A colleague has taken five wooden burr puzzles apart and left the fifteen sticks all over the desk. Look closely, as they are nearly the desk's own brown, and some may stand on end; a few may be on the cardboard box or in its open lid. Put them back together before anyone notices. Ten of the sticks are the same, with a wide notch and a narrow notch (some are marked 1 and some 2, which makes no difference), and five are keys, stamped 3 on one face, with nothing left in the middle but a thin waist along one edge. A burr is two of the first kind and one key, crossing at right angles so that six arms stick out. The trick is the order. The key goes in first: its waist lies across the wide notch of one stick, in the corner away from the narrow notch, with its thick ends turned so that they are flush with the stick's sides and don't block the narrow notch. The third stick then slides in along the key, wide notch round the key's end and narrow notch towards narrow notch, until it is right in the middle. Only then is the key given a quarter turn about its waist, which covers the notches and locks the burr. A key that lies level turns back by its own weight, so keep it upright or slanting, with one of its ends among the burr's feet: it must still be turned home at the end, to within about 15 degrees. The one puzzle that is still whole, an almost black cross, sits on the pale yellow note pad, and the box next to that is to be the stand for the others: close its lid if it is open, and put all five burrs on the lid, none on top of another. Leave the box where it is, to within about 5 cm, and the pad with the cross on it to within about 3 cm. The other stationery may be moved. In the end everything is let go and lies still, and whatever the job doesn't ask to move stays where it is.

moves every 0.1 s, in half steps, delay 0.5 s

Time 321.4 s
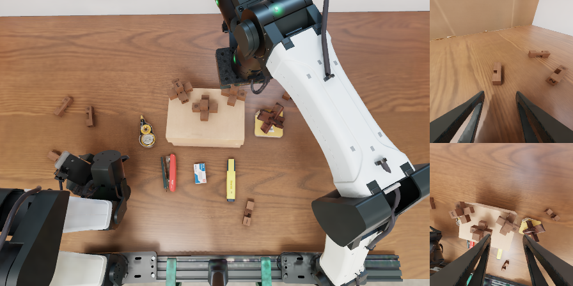C576 R514624324487596523597508522052 L406667282419541542547501588052

R541512525509462517500
R541516520510460518500
R539516517510462518500
R544522512512462519500
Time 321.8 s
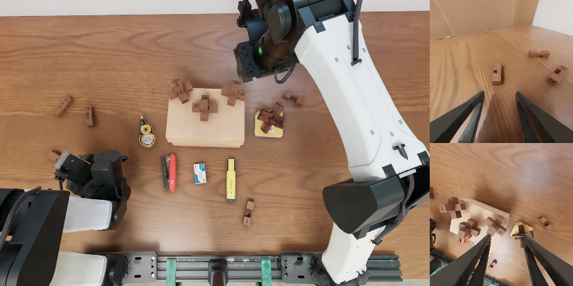C576 R523625329478596520592513537052 L406667282419541542547501588052

R545524511514462520500
R543524507515464521500
R544522505518464520500
R544528501521466520500
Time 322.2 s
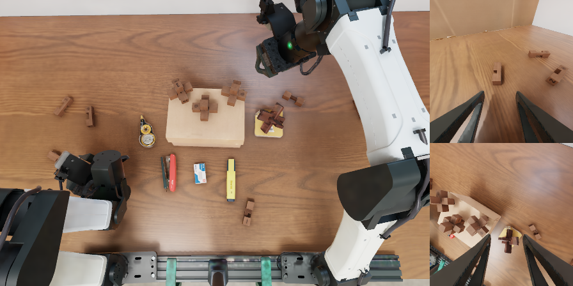C576 R534629335470593520585517550052 L406667282419541542547501588052

R540524499521466520500
R542524493524468519500
R541524494528468519500
R538524488525470520500
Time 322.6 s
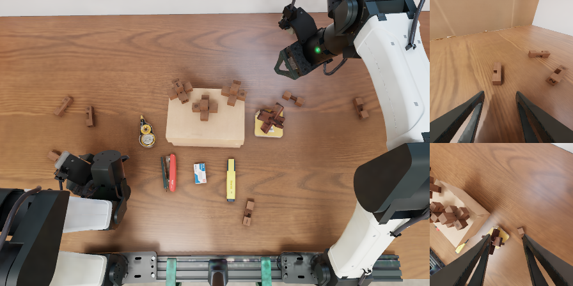C576 R546636338462590520576519562052 L406667282419541542547501588052

R535520484530472520500
R535524481534472518500
R528522477529476518500
R526516476532478517500
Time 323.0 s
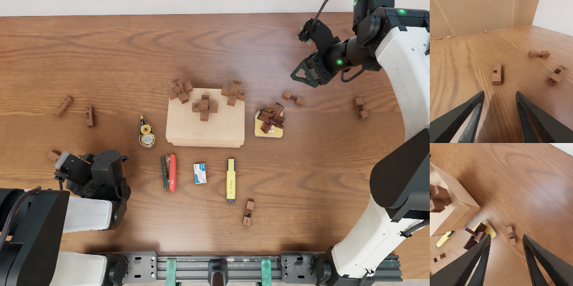C576 R557645338454586523567517572052 L406667282419541542547501588052

R521512477533480515500
R515512474531482514500
R503494483525486513500
R492488486521488512500
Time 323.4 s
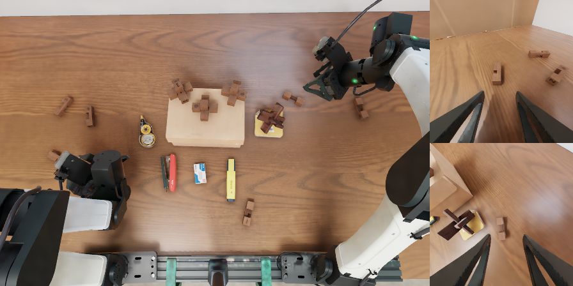C576 R567655335447580527559513580052 L406667282419541542547501588052

R485488491517490510500
R486492489514492511500
R487488490513494510500
R490486494511496509500
